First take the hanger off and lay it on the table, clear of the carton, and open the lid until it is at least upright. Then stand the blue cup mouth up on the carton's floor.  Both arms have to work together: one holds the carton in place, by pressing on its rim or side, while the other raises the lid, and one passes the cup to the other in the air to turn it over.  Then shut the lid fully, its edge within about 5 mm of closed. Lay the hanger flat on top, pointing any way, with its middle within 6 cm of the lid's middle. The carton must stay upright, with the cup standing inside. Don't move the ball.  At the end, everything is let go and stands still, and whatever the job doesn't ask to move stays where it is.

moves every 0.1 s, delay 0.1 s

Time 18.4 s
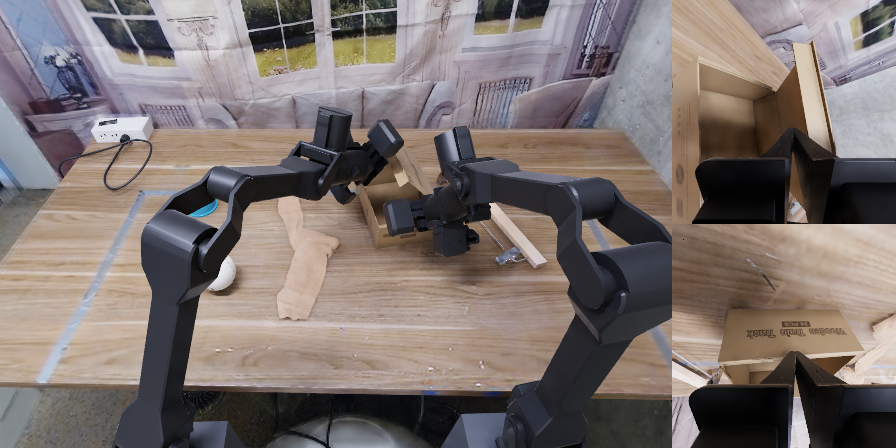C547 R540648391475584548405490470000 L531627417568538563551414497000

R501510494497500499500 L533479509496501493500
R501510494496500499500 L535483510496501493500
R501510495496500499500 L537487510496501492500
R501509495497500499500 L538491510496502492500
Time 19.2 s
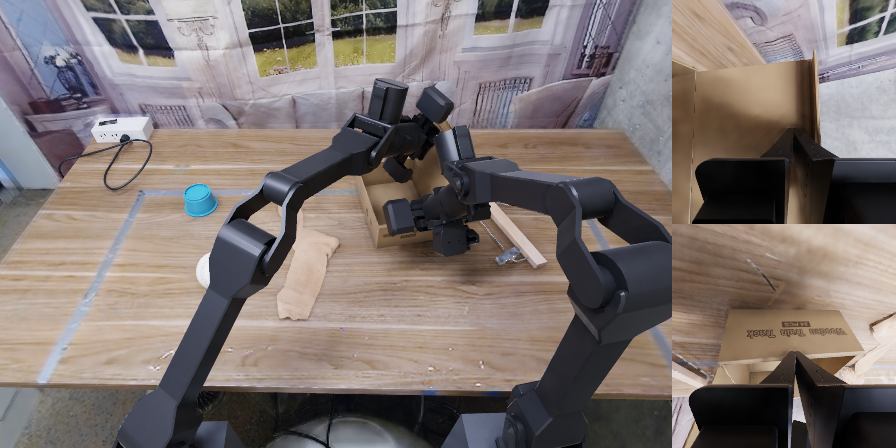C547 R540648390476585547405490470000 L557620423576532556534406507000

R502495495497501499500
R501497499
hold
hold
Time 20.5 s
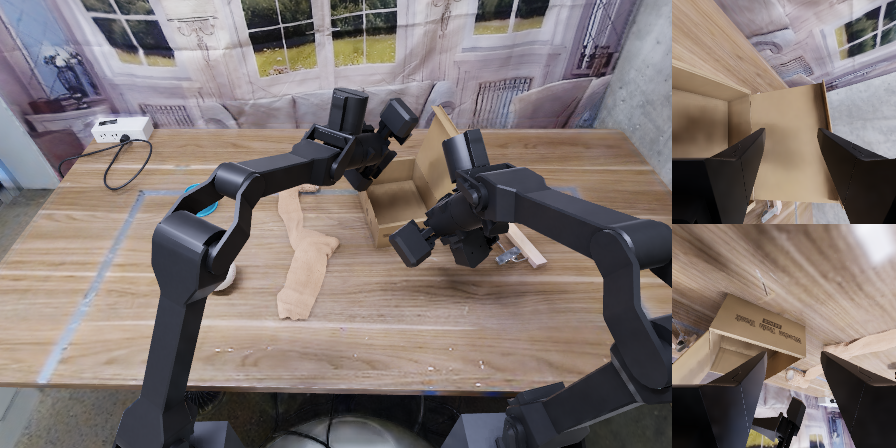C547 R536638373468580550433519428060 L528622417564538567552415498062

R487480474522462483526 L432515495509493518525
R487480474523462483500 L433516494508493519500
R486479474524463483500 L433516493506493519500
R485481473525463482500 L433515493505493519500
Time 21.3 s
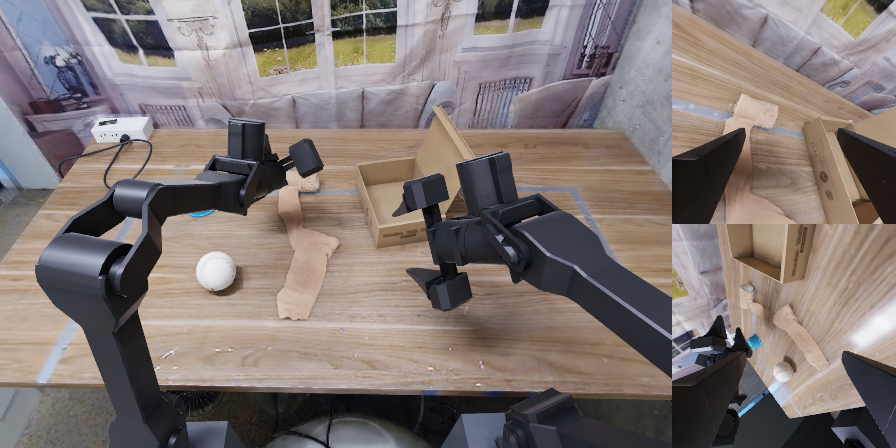C547 R525622352446563555536577448086 L474633412527551582588453500086

R487480473530466483500 L441517497500494517500
R486480473531467483500 L446518498499495516500
R486479474532468484500 L448517499498495515500
R486480474534468485500 L450518500497495514500
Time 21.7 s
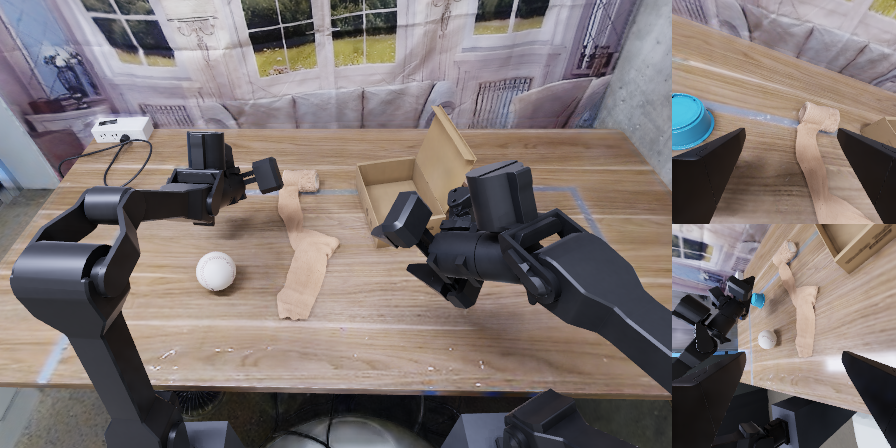C547 R520614342434554552566575507086 L452640411510555583596474506086

R486480473535468486500 L449518500497495513500
R487480474535470487500 L452519499496495513500
R488480475535472488500 L454517500496496512500
R490484479529477490500 L462514500496497510500
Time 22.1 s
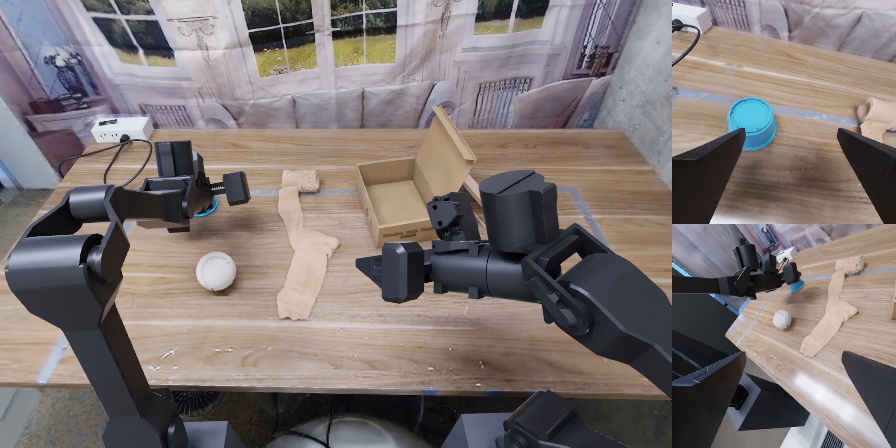C547 R515607332422544544562545565086 L432647410494560580599492514086

R491486483524481493500 L469511500497498508500
R495492491513490496500 L484506500498498504500
R498497497505497499500 L495503500
hold
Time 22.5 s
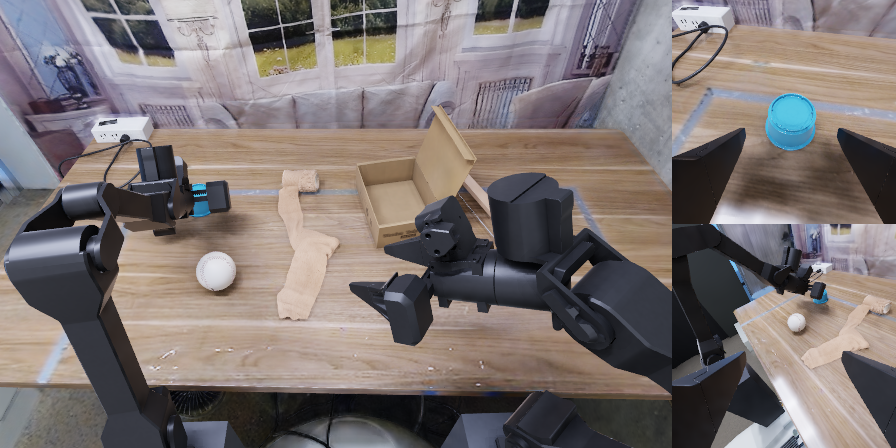C547 R512603327417541539551525582086 L424650410488561578599499516086

hold
hold
hold
L499505505
L499509510
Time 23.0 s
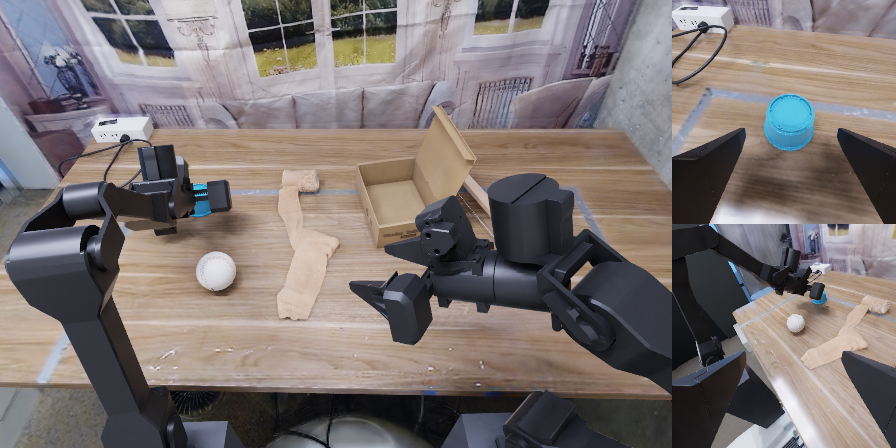C547 R512603328417540540551525582086 L424650411488561578599499516086

L498514516
L498517518
L497518519
L497517519
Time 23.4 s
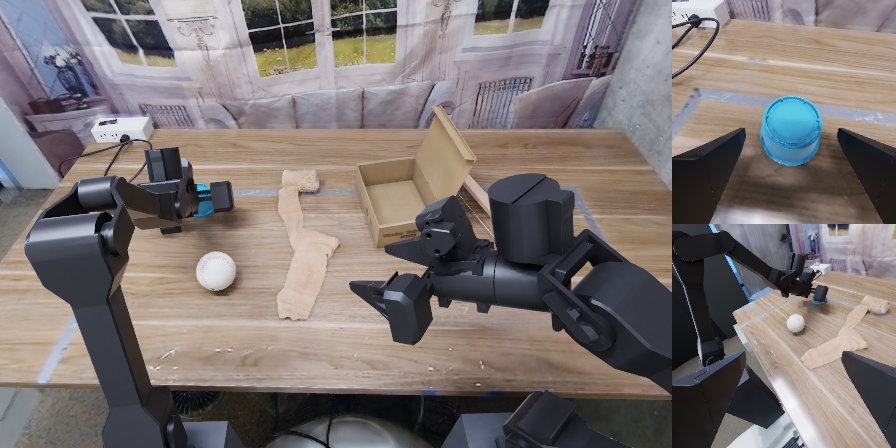C547 R512603328417540540551525582086 L423657418488562578599499516086

L498514516
L499512512
L499506507500501500460
L500503502500501500460
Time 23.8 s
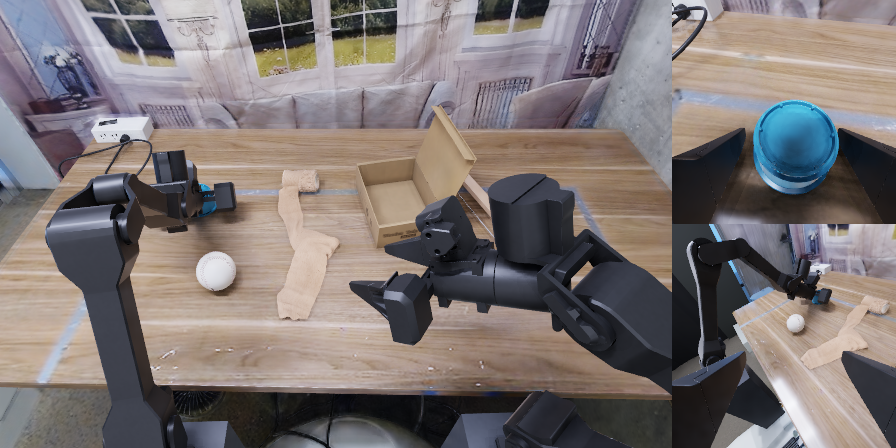C547 R512603328417540540551525582086 L422662422488562578599499516071

L500500500500500501460
L501501499500500500460
L500500500500500500460
L500500500500500500460
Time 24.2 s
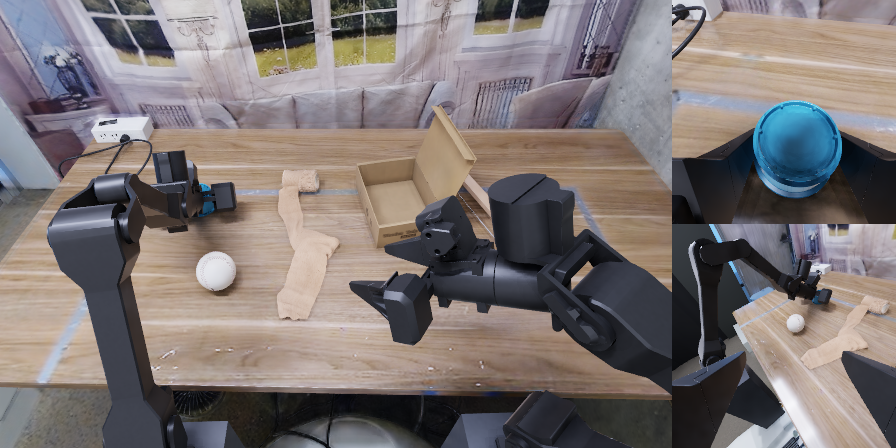C547 R512603328417540540551525582086 L422662423488561578599499515062

L502492495501499498490
L504485490501498496490
L509476477504495491490
L516472466507494486490
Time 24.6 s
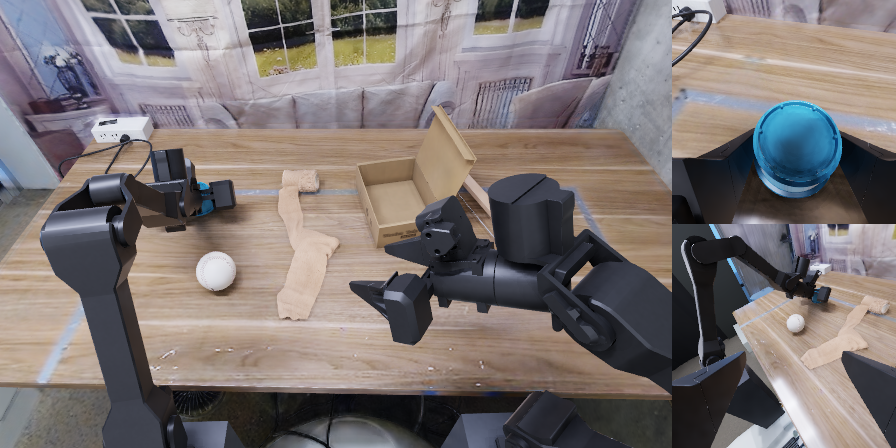C547 R512603328417540540551525582086 L424656418489560579598494519062

L521471452510492481490
L525470444511491477490
L528471441511492474490
L529470441511493473490
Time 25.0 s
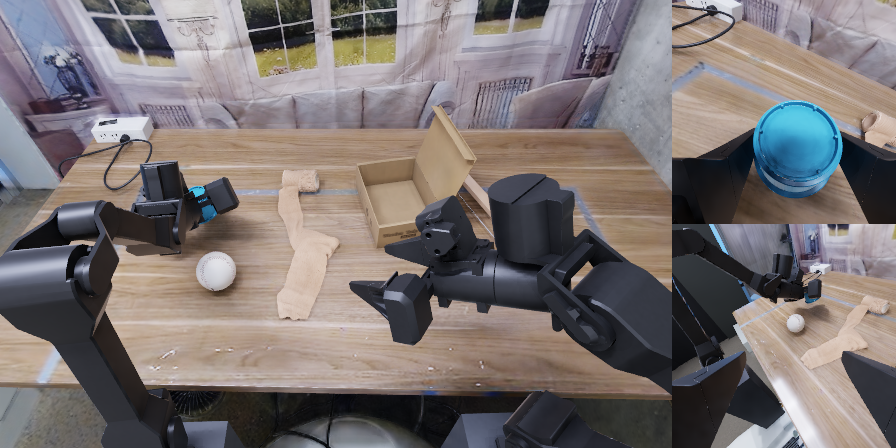C547 R512603328417540540551525582086 L434643398495550586588462528062

L535473445510497470490
L540475448510500468490
L547476453509505465490
L552477456508508463490
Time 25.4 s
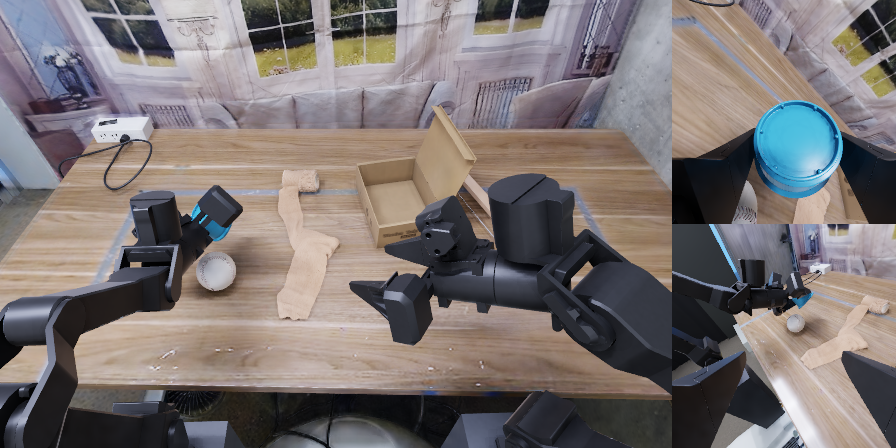C547 R512603328417540540551525582086 L449632377511536592563425521062

L555479458505512462490
L554479458503515463490
L551480458499517464490
L549481457496518464490
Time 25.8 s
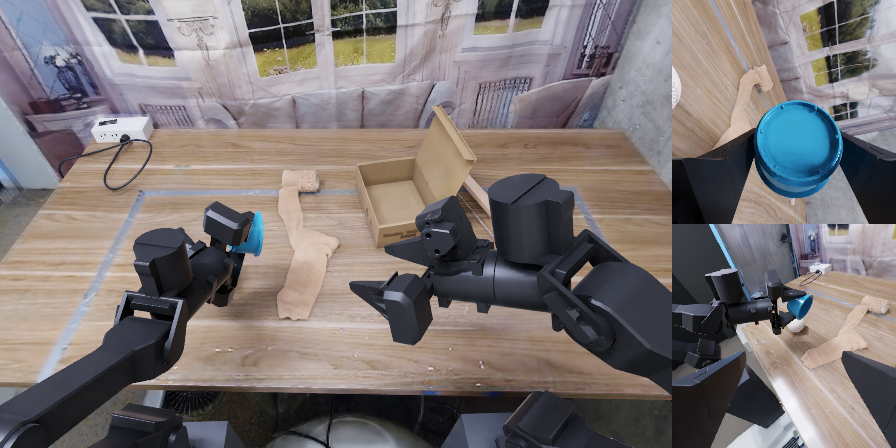C547 R512603328417540540551525582086 L471623360543517589520402510062

L546482457493519466490
L544484457491520467490
L542484459488522470490
L541484459486523472490
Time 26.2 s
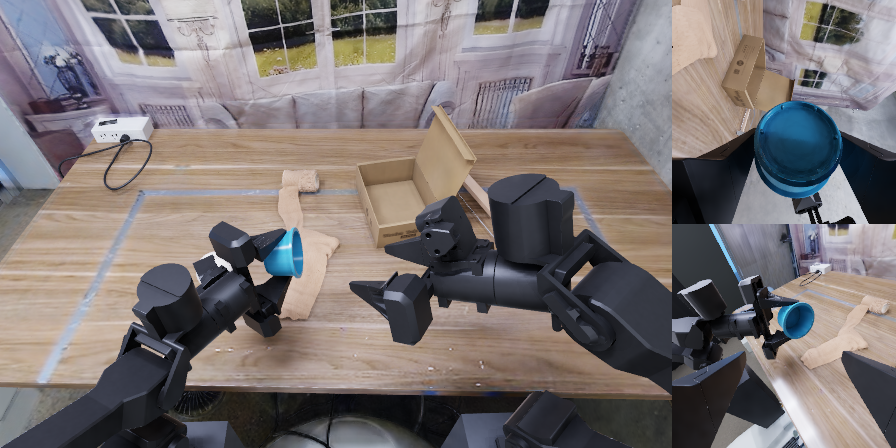C547 R512603328417540540551525582086 L489616344569501572478405522062

L533486466487520477490
L527489472489517482490
L514495486494509491490
L505498495498504497490
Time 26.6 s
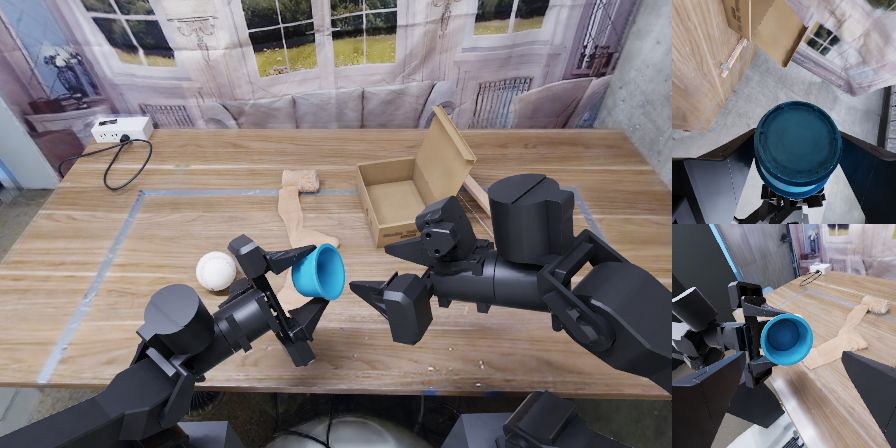C547 R512603328417540540551525582086 L501612333583491555462418543062

hold
hold
hold
hold
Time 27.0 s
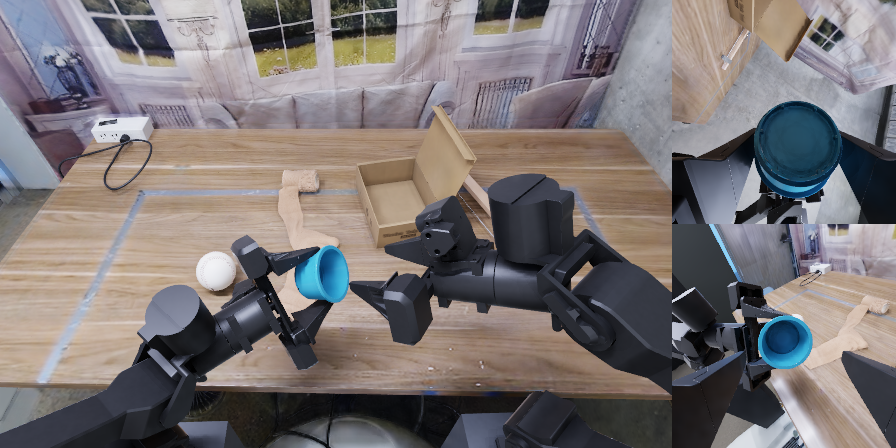C547 R512603328417540540551525582086 L500612333583491555463418543062

R493505502
R486509504
R480512505501500501500
R477513507
R479513506500500501500
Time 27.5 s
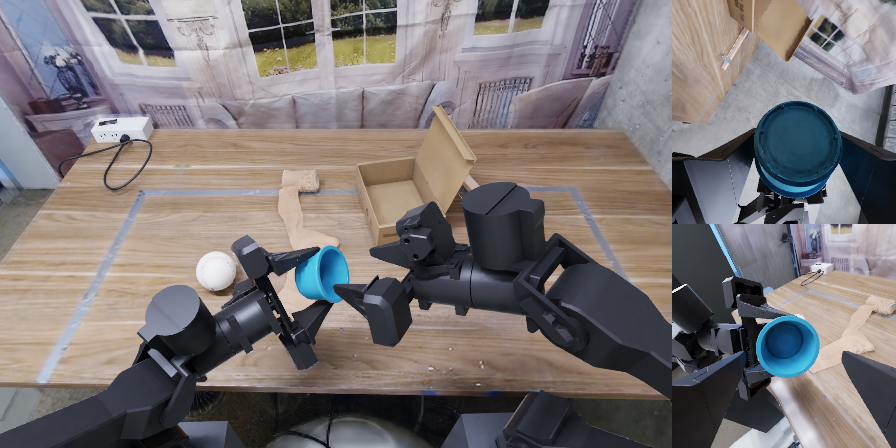C547 R505607329417539540551524583086 L500612333583491555463418543062

R481510506
R485509505
R489507504
R494503502500501501460
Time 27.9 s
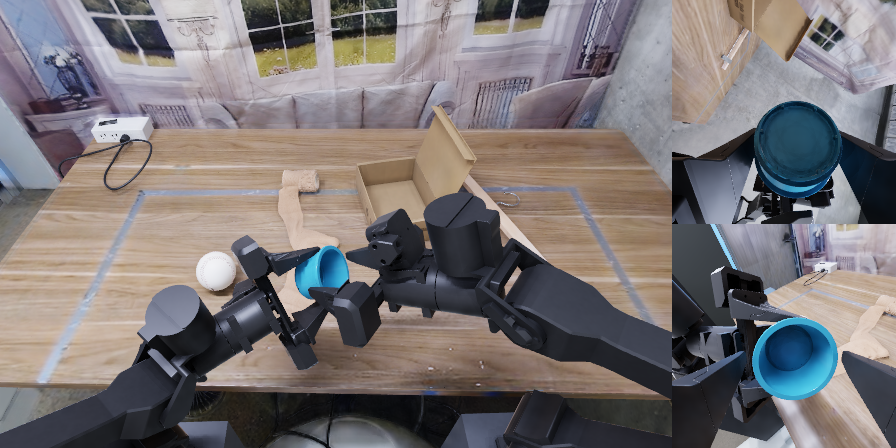C547 R499611331417539539550525583086 L500612333583491555463418543062

R498501501500501501460
R499500500500500500460
R500500500500500500460
R500499500500500500460
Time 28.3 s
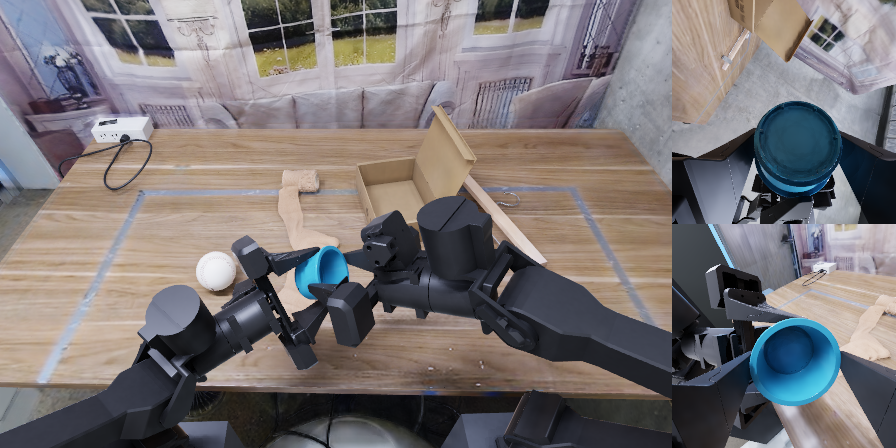C547 R498611332417539540551525582071 L500612333583491555463418543062

R500500500500500500460
hold
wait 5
L500500500500500500526
L500499500500500500526
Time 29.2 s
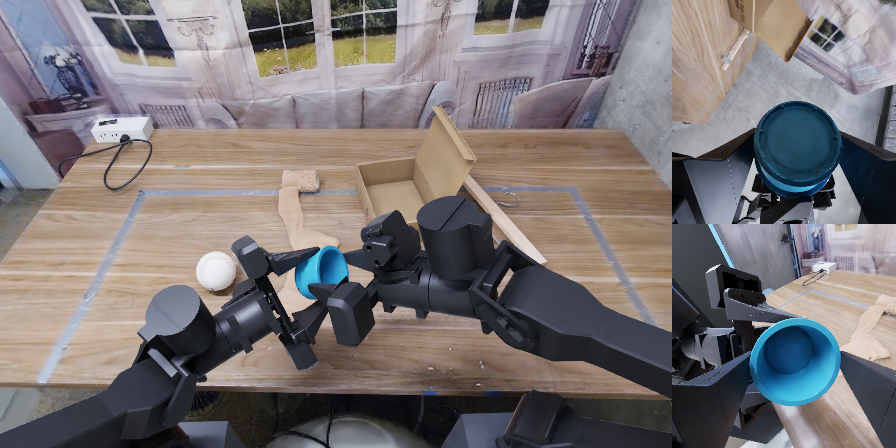C547 R498611332417539540551525582071 L500612333583491556463418543062

L500500500500500500524
hold
hold
hold
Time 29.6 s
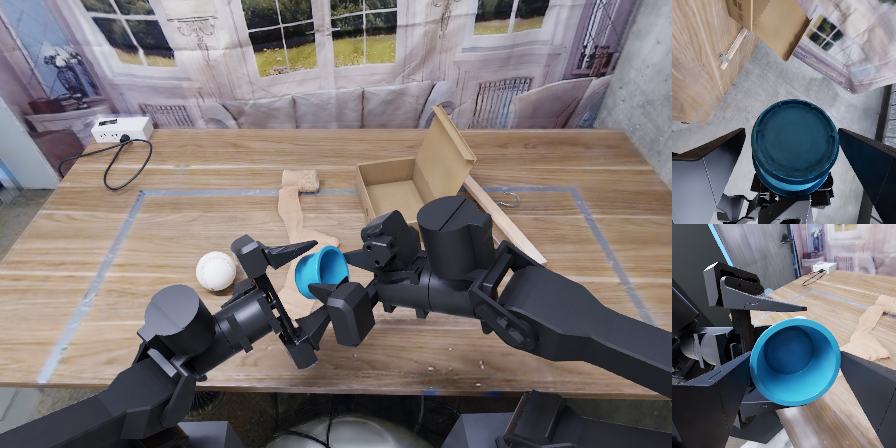C547 R498611332417539540551525582071 L500612333583491555462418542086

hold
R510495498
R519490495
R530488505502503494490
R536488516505507489490
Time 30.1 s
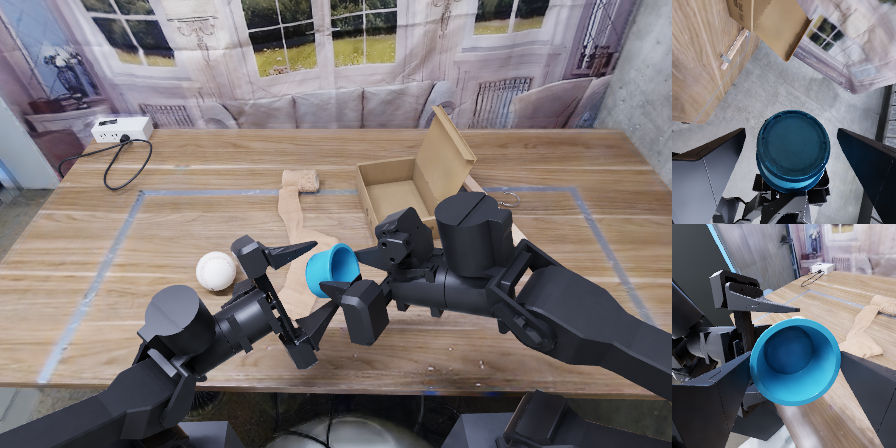C547 R505608331418540541553524582071 L500612333583491555462418543086

R540493535507510482490
R540500547507511477490
R535509557505508473490
R529514559502504473490
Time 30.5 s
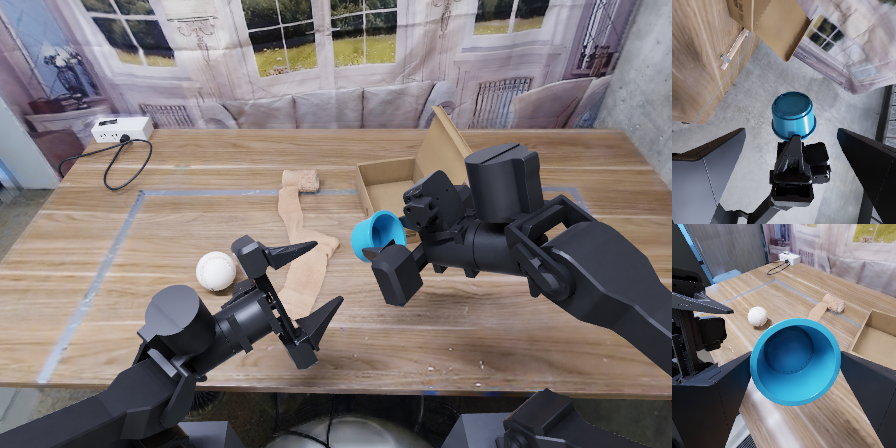C547 R521608349439557555566498575071 L500612333583491555462418543086

R520522562500499474490
R515529562498495474490
R510531561496491476490
R509530561494489478490
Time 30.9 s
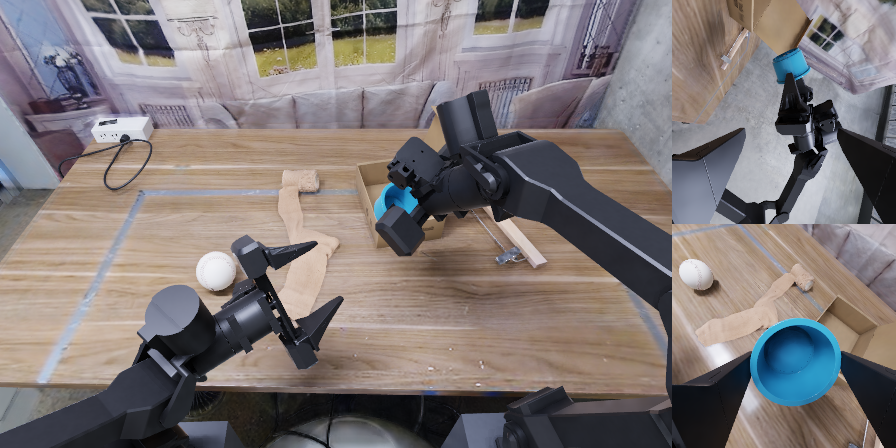C547 R528618374461577550557478579071 L500612333583491555462418543086

R508529559493487480490
R507525557493486481490
R507524555493485482490
R506524554492484484490
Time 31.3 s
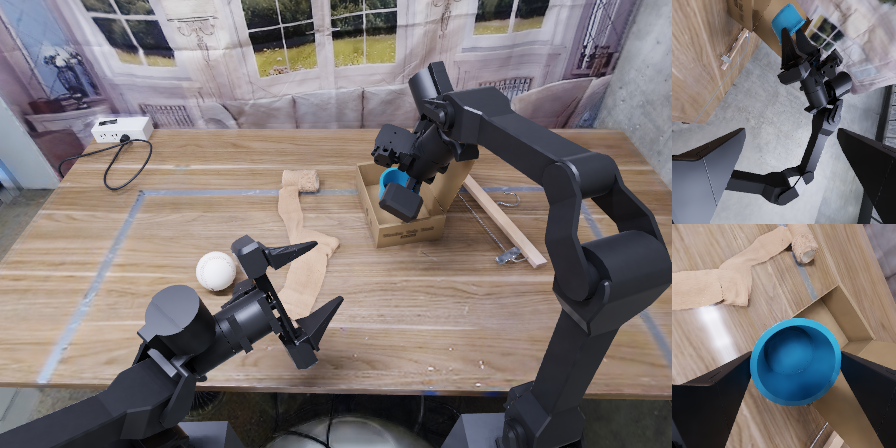C547 R531629397475590535534474590071 L500612333583491555462418543086

R505528544491486487490
R504533534490489490490
R502538518491493494490
R501540507492496496490
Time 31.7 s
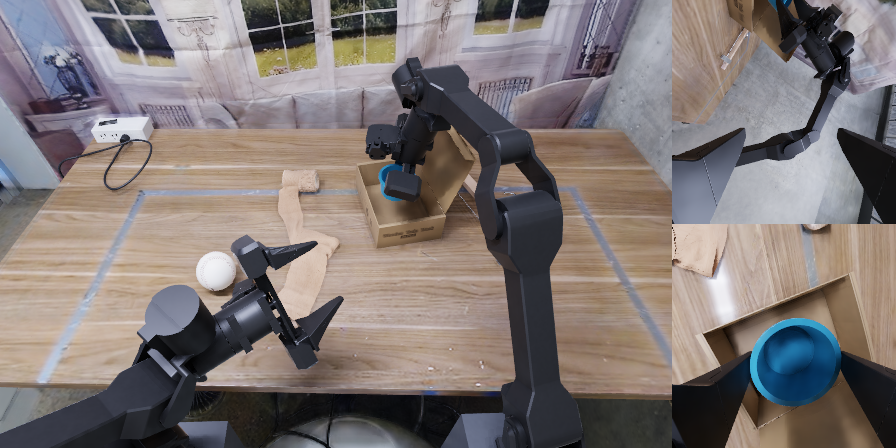C547 R532643411484597519516483597071 L500612333583491555462418543086

R501535502495499498490
R500529501
R500520500
R500512500
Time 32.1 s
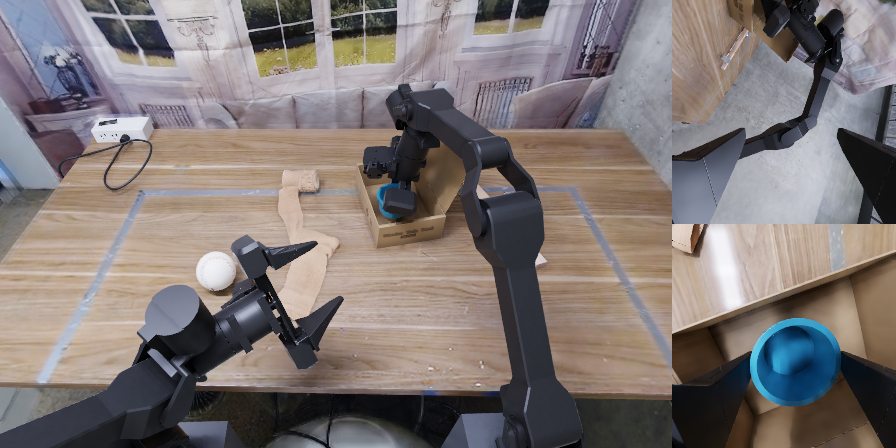C547 R532655411485598515514487598071 L500612333583491555462418543086

R500505500500500500516
R500501500500500500516
R500500500500500500515
hold
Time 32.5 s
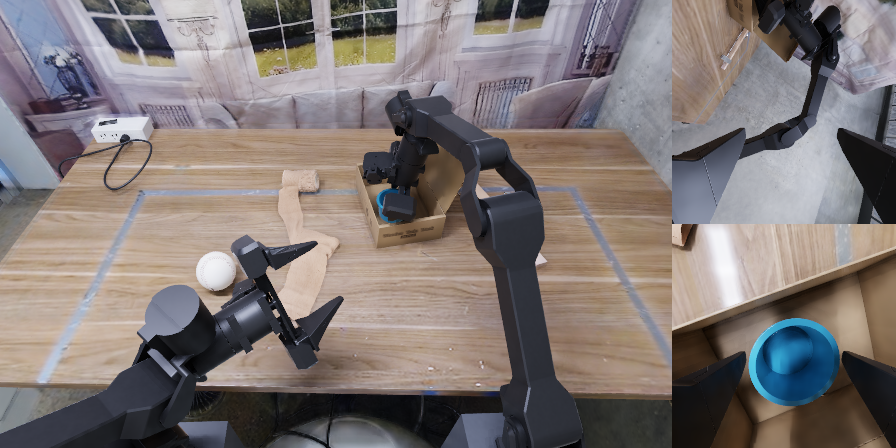C547 R532656411485598515514487598087 L500612333583491555462418543086

hold
hold
hold
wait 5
R500487499 L501505512507496510460
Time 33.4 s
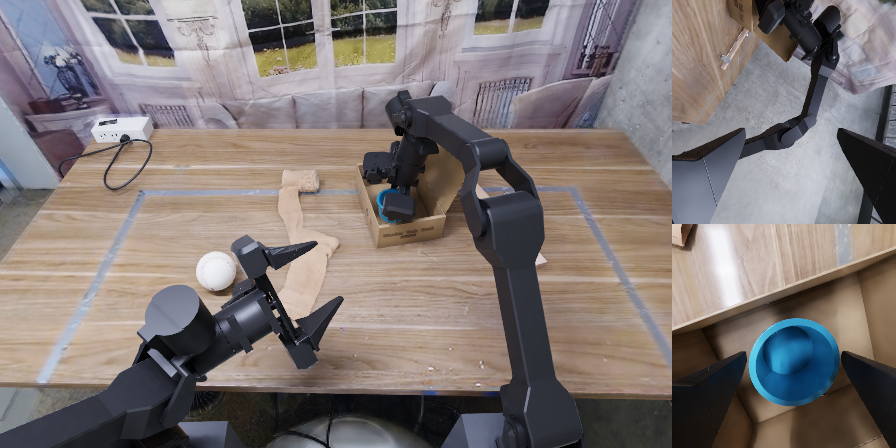C547 R532656411485598515514487598085 L500612333583491555462418543086

R501475497501501499500 L502509525514493521460
R503460487506506498460 L503513539522493532460
R505453477510510497460 L504515545525495539460
R506448466515513498460 L505517548526498541474
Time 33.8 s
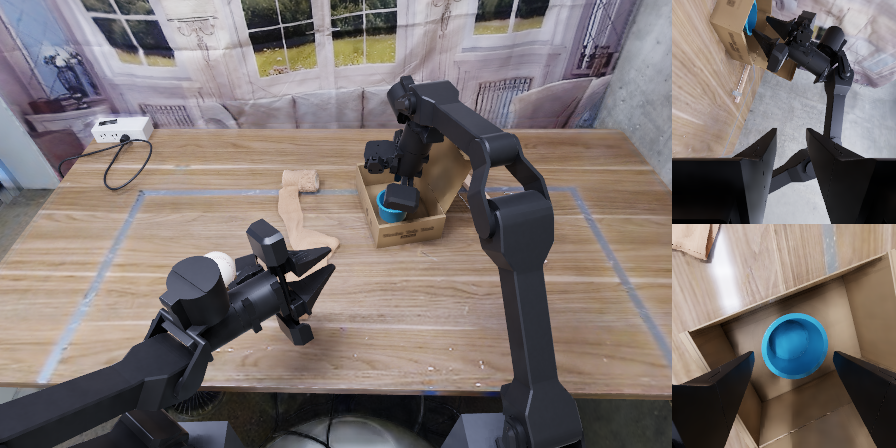C547 R533642406489597523521480596050 L502617346579508561497401517012

R508448459517515498460 L505517548524501541488
R517457462515517503472 L505517549523505541500
R526465468512517508484 L505517549522509541500
R546482481505518516500 L505518548521513540500
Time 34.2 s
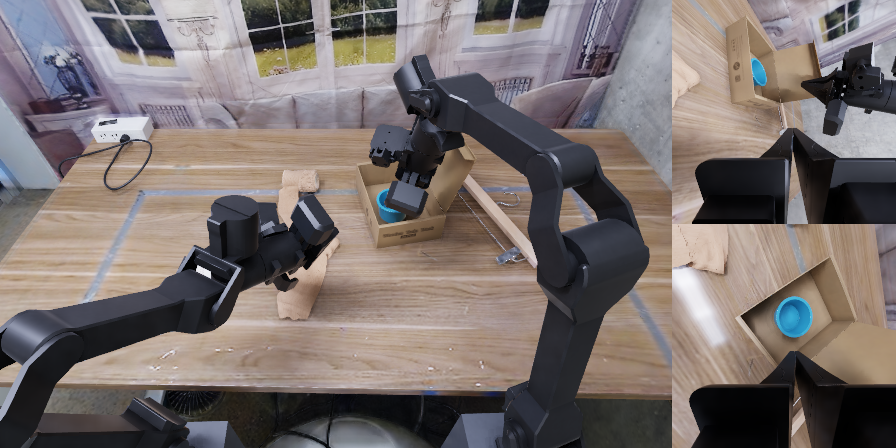C547 R540623392493589544542463582000 L503625366571533562552416484000

R558496490501517521500 L504517548520515538500
R566503497501517524500 L504517548518519536500
R565504499502516523500 L504518548517522536500
R550499514504506514500 L505518547517524534500
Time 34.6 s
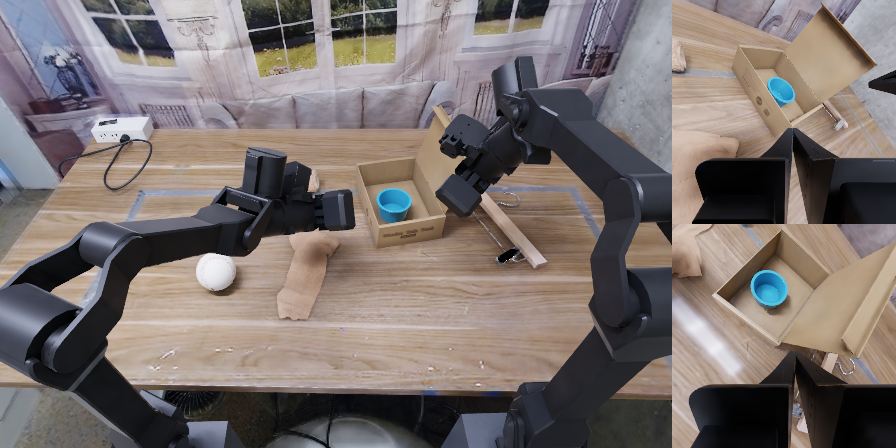C547 R565623389478584550570479568000 L505633385565553554576459450000

R537494526506496505500 L506518546516526532500
R514488545507482492500 L510524542512524524500
R501485556506474484500 L515531536509520517500
R488493551504476484500 L520532525504511508500
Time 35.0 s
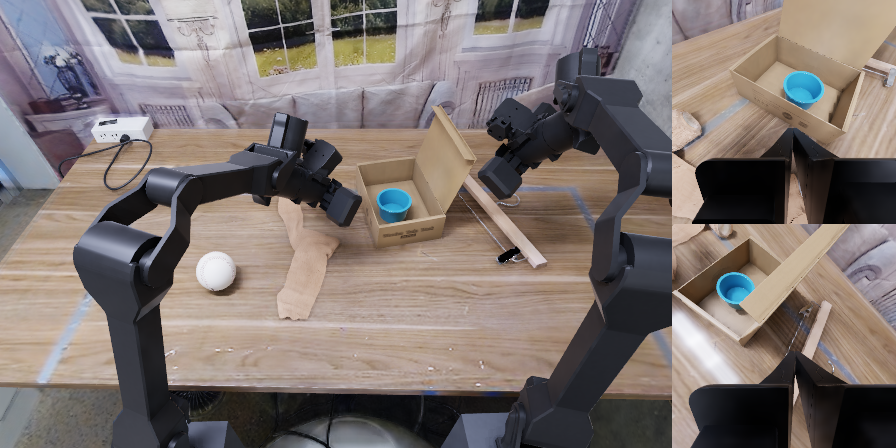C547 R573619406473581551555470578000 L508643401561567543562494422000

R484503541503481489500 L523527516502506503500
R490505522501491495500 L519517508
R497503507500497498500 L513509504
R487500500499497499500 L506503502
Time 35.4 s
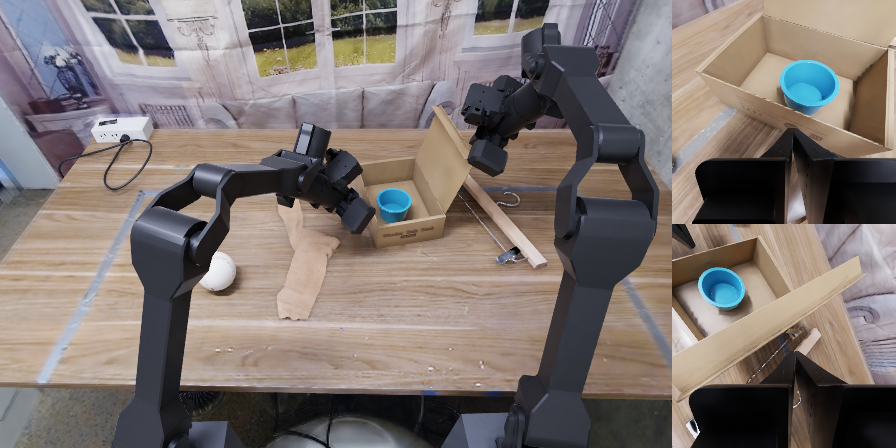C547 R569620416472583548537463585000 L516652405561568540557497418000

R471502500499494499500 L502501501
R459500496496492499500
R458498493495492499500
R458499491493493498500
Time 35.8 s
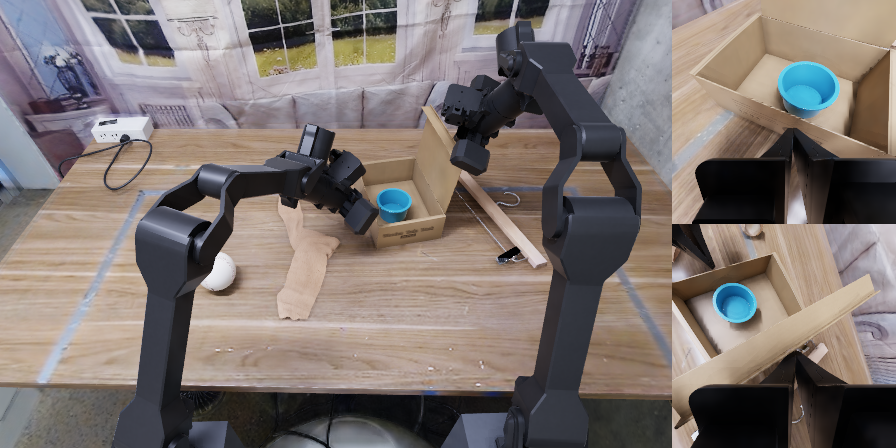C547 R555620414469586541529467590000 L516652405561568540557497418000

R458504491493493497500
R460511491492493496500 L489493496500497502500
R461516492492493495500 L477485492501495503500
R465523493493494495500 L463476488502493504500
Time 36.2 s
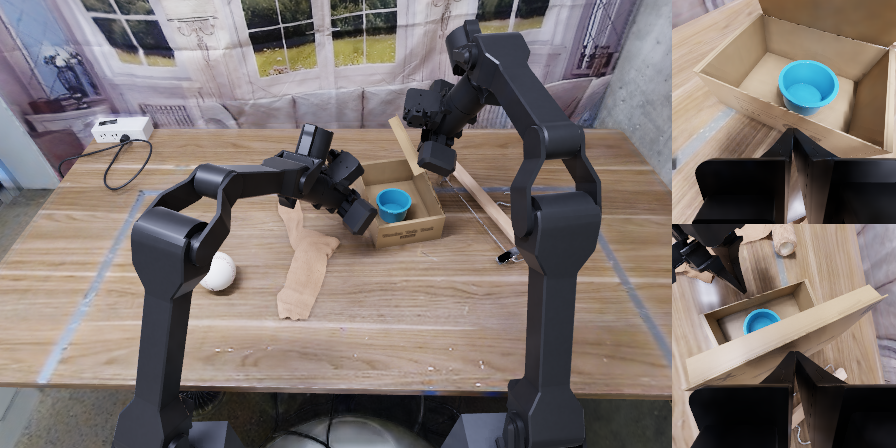C547 R539623411470591529518475595000 L512649404558569543560499420000

R468527493493495495500 L455472485503491505500
R474533494493496494500 L451469483502490505540
R477536496493497494500 L451470482502490505540
R484534497494498495500 L452469482502490505540
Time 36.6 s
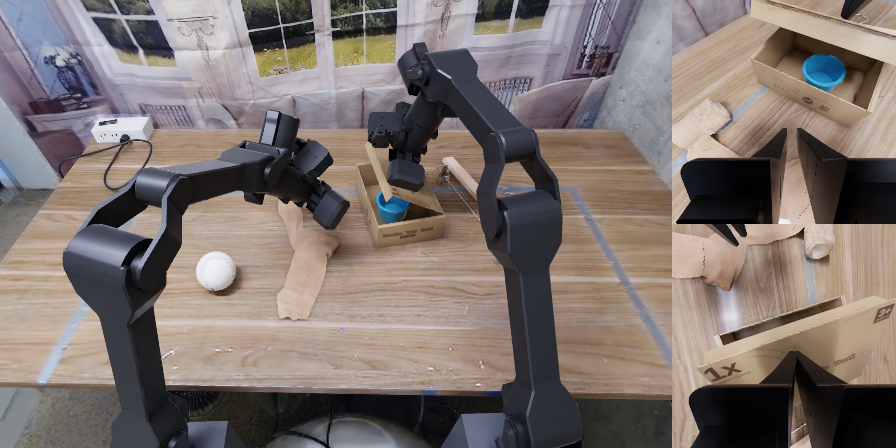C547 R527636408476595519510483598000 L494637397548571552570505428031

R489531498495499496500 L452470483502489506540
R494524499497500497500 L459474486502491505538
R496521499498500497500 L467479488501492504525
R498516499 L483489494500496502500
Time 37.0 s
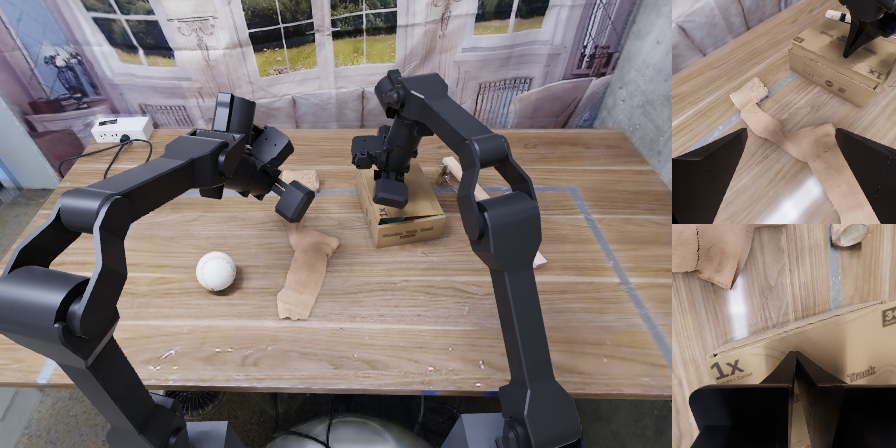C547 R524646408480597514509488599000 L477626392536573559578512438087

R499513500 L495496498
R500507500
R500503500
R501503500
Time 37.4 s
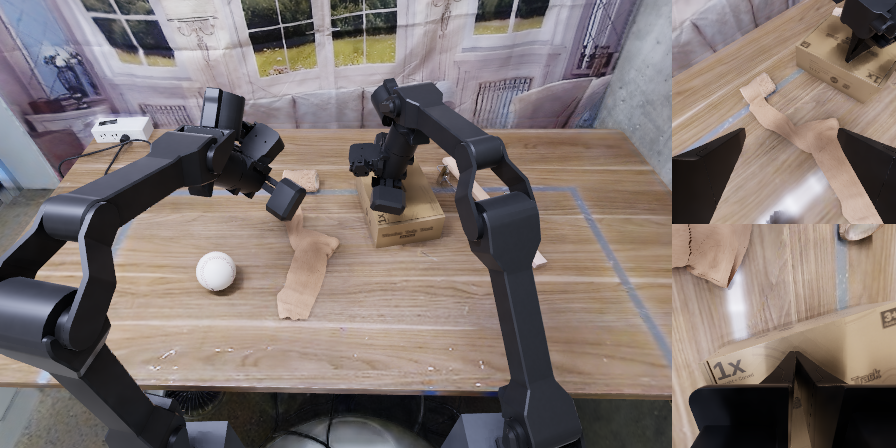C547 R524648408480597514508487599000 L476625391534573559578513439086

R500503500
R500503500
R500503500
R500502500
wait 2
R505493498499502499500
R510485496499503498500
R524476498500509494540
R535471500501513492540
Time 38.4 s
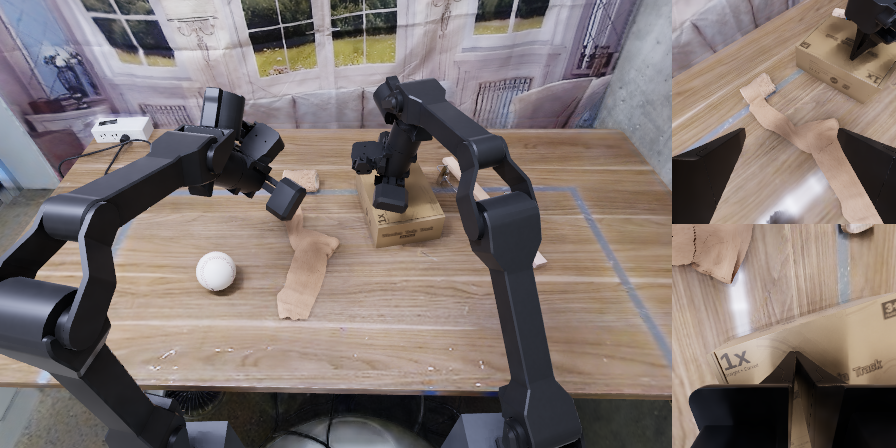C547 R528645407484598513513489599008 L476625391534573559578513439086

R548478502501520490540
R557487503501524490524
R560499503501528492506
R562508503501530493500
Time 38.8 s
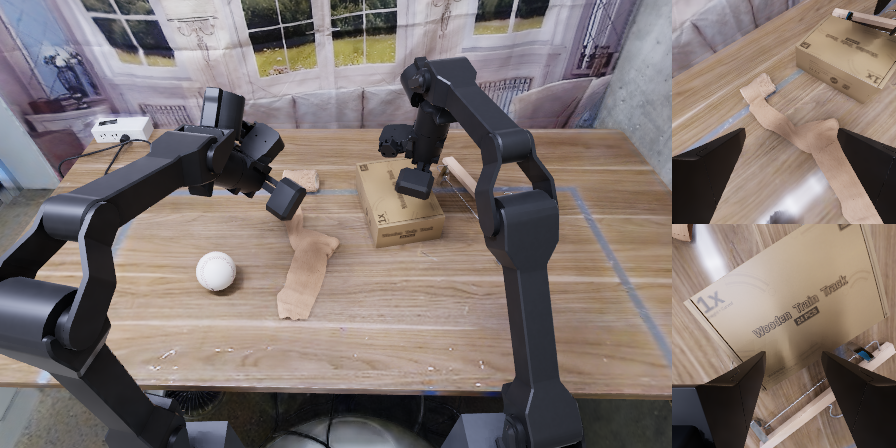C547 R550639407503599516541484590054 L476625391534573559578513439086

R561518502501532497500
R560522502502533500500
R556523502502532503500
R553522502502531505500
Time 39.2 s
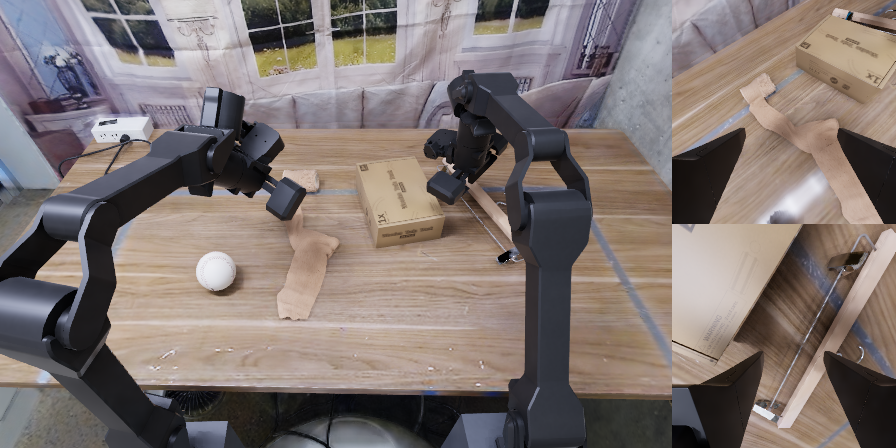C547 R574647408512598515576482563054 L476625391534573559578513439086

R543518502502526506500
R535516501501522506500
R518507501501512503500
R505501501501504501500
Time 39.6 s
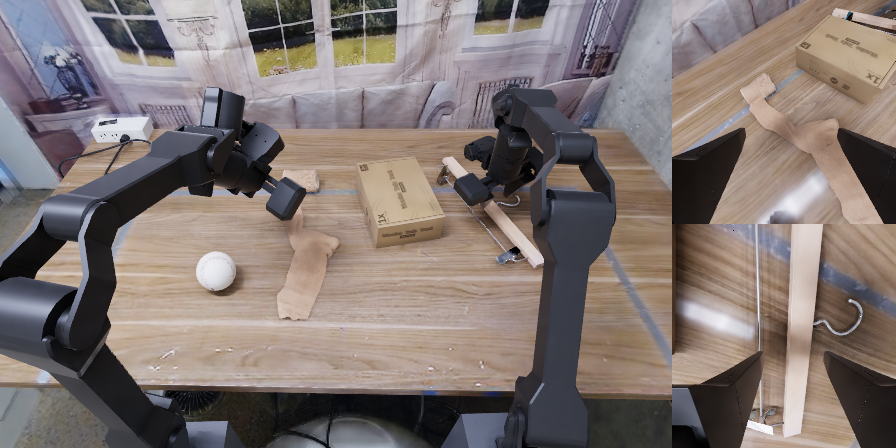C547 R588654408509599513592487536054 L476625391534573559578513439086

R498498501
hold
hold
R501498500
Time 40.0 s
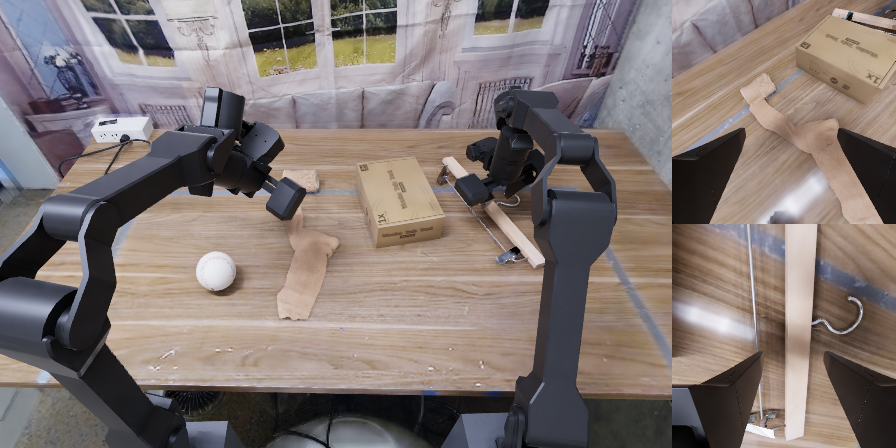C547 R587654408509599513592487536054 L476625391534573559578513439086

hold
hold
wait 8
R502506504
R504512507
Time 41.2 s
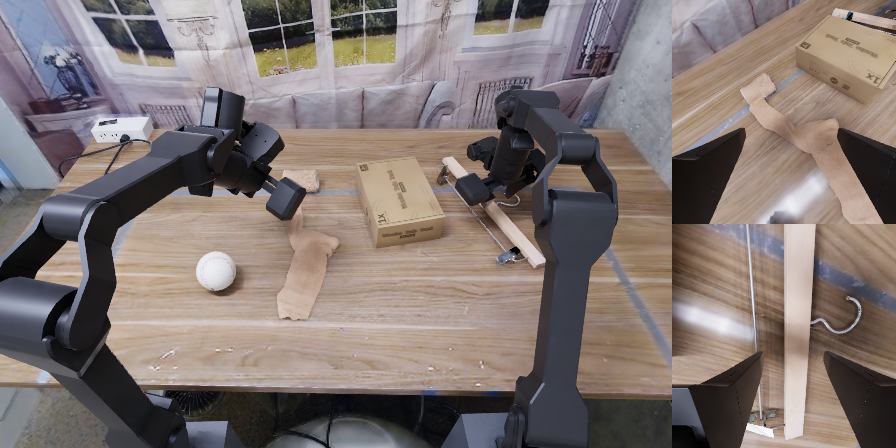C547 R588654408509599514592486536054 L476625391534573559578513439086

R505518507
R504520506
R503517505
R501514502
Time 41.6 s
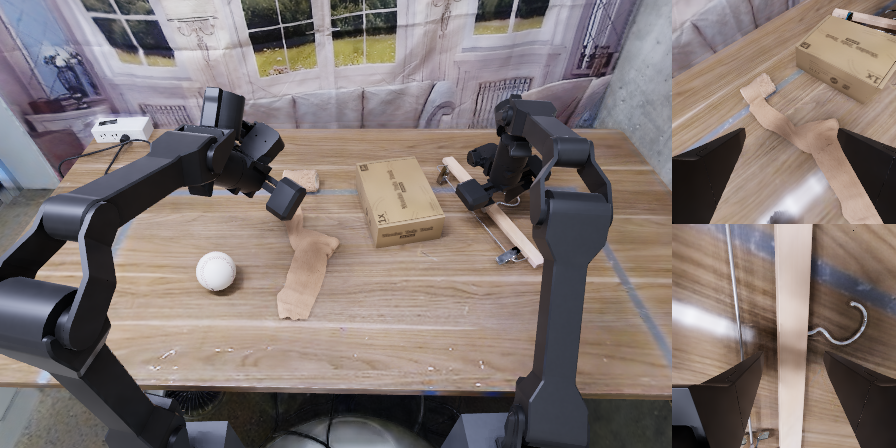C547 R590661411509599514592486536054 L476625391534573559578513439086

R500508500499499500460
R500503500499499500460
R500501500500500500460
R500501500500500500475
